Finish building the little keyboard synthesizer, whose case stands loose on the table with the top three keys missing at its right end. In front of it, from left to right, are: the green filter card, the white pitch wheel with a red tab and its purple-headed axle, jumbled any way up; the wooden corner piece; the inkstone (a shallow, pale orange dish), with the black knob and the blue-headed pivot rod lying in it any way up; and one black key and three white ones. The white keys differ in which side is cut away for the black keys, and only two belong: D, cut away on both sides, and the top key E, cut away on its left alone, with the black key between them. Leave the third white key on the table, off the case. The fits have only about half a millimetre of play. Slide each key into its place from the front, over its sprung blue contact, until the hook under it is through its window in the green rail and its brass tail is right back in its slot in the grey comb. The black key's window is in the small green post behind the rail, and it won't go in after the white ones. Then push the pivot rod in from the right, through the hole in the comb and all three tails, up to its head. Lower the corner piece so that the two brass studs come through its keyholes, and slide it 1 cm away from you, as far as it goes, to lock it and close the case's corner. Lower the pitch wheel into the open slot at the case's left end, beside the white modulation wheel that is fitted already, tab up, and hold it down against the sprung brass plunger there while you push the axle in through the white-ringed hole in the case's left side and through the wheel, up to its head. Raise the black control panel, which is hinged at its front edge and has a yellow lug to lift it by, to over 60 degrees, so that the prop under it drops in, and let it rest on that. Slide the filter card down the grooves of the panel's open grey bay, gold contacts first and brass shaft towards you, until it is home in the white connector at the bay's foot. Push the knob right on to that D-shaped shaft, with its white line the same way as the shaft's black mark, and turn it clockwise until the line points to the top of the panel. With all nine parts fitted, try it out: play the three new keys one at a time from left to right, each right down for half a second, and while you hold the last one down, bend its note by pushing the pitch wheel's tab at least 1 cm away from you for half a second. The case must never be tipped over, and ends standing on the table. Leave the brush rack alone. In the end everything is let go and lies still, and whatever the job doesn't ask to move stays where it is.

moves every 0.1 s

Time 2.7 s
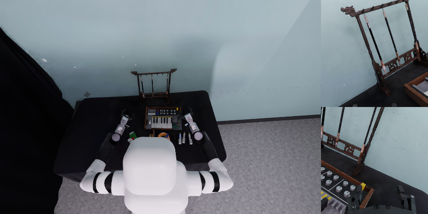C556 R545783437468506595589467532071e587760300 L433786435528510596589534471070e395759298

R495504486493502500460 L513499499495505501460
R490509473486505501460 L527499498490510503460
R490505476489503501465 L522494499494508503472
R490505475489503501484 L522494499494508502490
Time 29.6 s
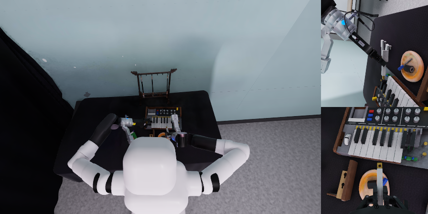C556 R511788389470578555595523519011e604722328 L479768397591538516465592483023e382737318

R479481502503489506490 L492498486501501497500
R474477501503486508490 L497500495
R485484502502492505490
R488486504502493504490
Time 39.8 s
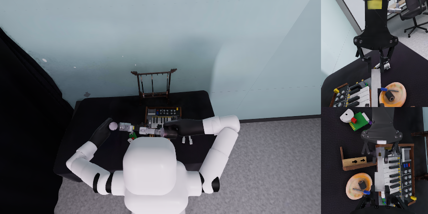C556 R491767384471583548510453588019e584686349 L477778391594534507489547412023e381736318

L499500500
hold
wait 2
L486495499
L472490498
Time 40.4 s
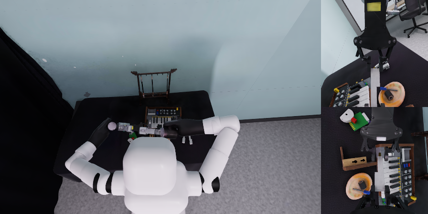C556 R491767384471583548510453588019e584686348 L473777391594534507489547412024e380735318

L477492500
R511508505505504500490e499495499 L496499512495495503505
R523517510509509500490e502503499 L508502523490491505505
R520516504506506499490 L509498518494494503500
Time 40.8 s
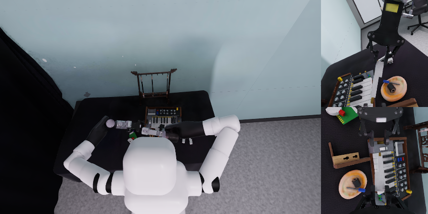C556 R496770387475578557516445582019e584687348 L471777396591539511494540408029e380733318

R519518503505506500490 L512499519494494504500
R523520508509509500490 L516504525490490506500
R519520502505507500490 L515500518494494503500
R518520501504506500490 L514501518494494504500
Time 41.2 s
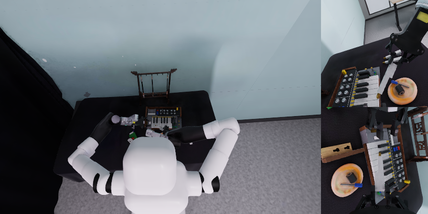C556 R504776390481571568524436573019e586694348 L476778404587547517503529404029e384734324

R524520508509509501490e503520500 L514505525490490506500
R519519503505507500490 L514499518494494503500
R508512498497517515490 L514500520493494504500
R501502500493529532490 L516504527489490506500
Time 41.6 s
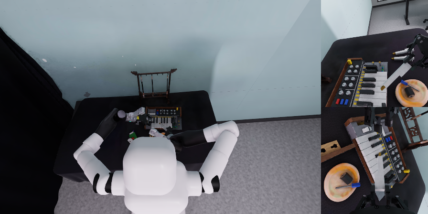C556 R509781392485566574549440563019e588701347 L481780413580556520513517402029e390734331

R502503499494519521490 L515499518494494503500
R502503499495520521490 L515500519494494504500
R500501500493530532490 L515505527490490507500
R502503498494519521490 L515499518495494504500
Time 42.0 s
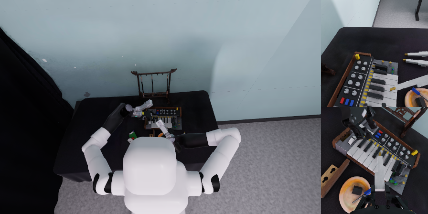C556 R509781392486566574584469544019e593711343 L487781421573564522523507403029e399733339

R502503499495519521490 L514500519494494504500
R500501499493529532490 L515505526489490506500
R501503498495519521490 L515499518494494503500
R512512503503509506490 L507497506
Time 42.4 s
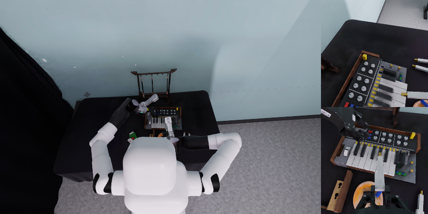C556 R510781392486565575598499519019e595717339 L492782428568570523532500405029e408731345

R523518509509508502490
R525523505507508500490
R525524505507508500490
R524522507509508501490
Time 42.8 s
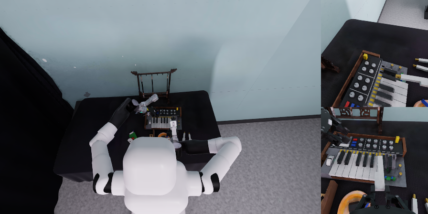C556 R519787397494553585600499507019e596723336 L492782428568570523532500405029e408731345

R523523504507507500490
R513515501503504500490e502515490
R508513501502503500490e502515490
R508514502503503501490
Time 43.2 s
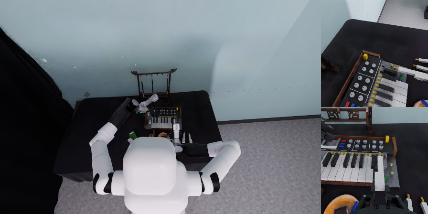C556 R525793398500547588600499501019e596728333 L492782428568570523532500405029e408731345

R508515501502502501490
R506512500502501500490
R505510500502501500490
R504509500e501512491
